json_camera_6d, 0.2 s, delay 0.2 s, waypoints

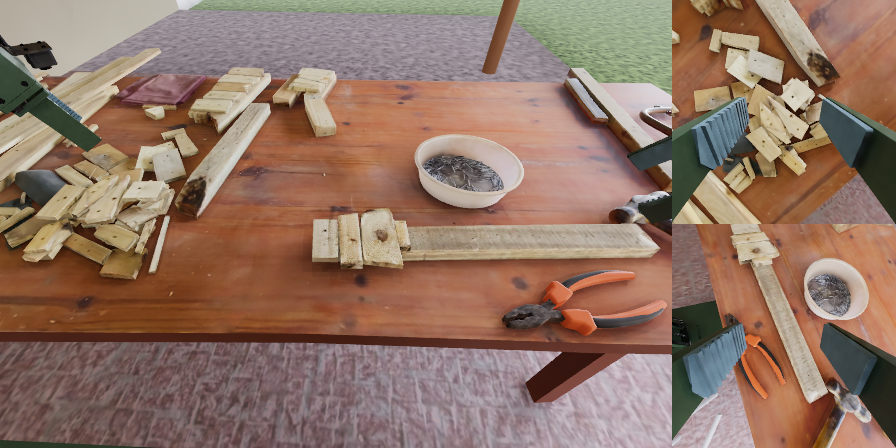R 314 -42 315, -50 34 80, 36 -75 55, 68. L -340 -127 417, 23 44 87, 71 54 -46, 65. Base. Head 2 45. Camera 351, 0 -70 -71
{"right": {"position": [0.314, -0.042, 0.315], "rotation": [-0.785, -0.564, -0.256, 0.362, -0.753, 0.549], "gripper": 0.068}, "left": {"position": [-0.340, -0.127, 0.417], "rotation": [0.665, -0.724, 0.186, 0.710, 0.535, -0.457], "gripper": 0.065}, "base": [0.000, 0.000, 0.000], "head": [0.034, 0.786]}

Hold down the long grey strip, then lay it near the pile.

{"right": {"position": [0.244, -0.047, 0.375], "rotation": [-0.901, -0.312, -0.301, 0.016, -0.718, 0.696], "gripper": 0.066}, "left": {"position": [-0.336, -0.100, 0.426], "rotation": [0.949, -0.291, 0.124, 0.301, 0.709, -0.638], "gripper": 0.064}, "base": [0.000, 0.000, 0.004], "head": [0.035, 0.782]}
